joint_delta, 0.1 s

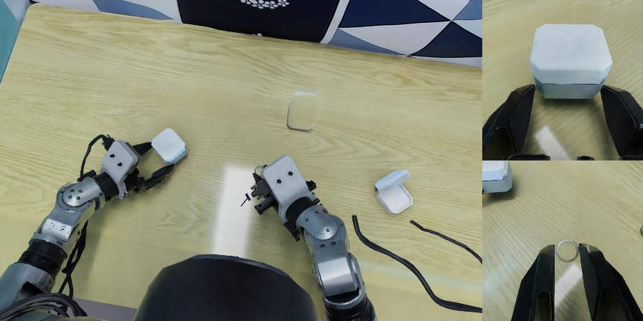R joints -27 -7 21 -36 -4 71 28, 282 5 87, 59 60 -54, 71 -71 -1, 17. L joints -8 58 -15 11 -44 -6 -33, 295 204 29, 71 -57 -41, -62 -79 1, 53. Camera 108 10 708, 29 6 -95, 18 -98 0

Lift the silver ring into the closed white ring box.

R641429335415543384575486 L523512571557434511541489
